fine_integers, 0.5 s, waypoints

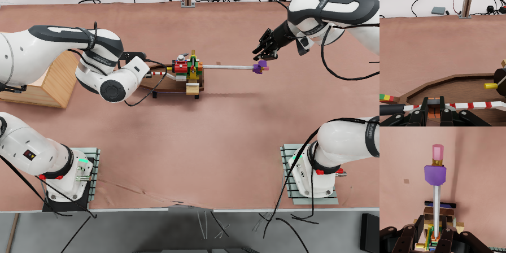R 400 -279 253, 3 53 -85, -100 2 -2, 30. L 367 214 202, 71 -4 -70, -5 -100 1, 21. Camera -225 8 1027, 37 -1 -93, -2 -100 0
39961,-27907,25342,-18826,19151,5139,3042,36684,21382,20213,28765,-613,12007,2054

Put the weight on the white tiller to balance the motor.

40101,-28222,25345,-18788,19173,5136,3084,36684,21382,20213,28765,-604,12004,4
